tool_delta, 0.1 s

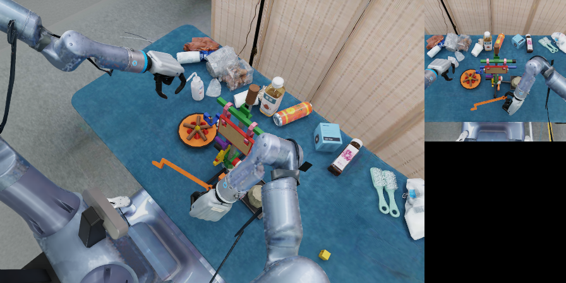R 4 686 200, 11 74 66, -38 65 -66, 10, tips -6 98 108, -21 112 139, -24 79 88, -41 80 80, -57 82 66. L -129 608 484, 6 93 -36, 77 18 62, 30, tips 1 96 122, 19 122 149, 19 78 80, 37 82 73, 54 83 64. Camera 850, 0 89 46, 100 0 0

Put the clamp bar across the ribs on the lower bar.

R524476485507497490490t500500500i500500500r500500500l500500500 L471488510509498489497
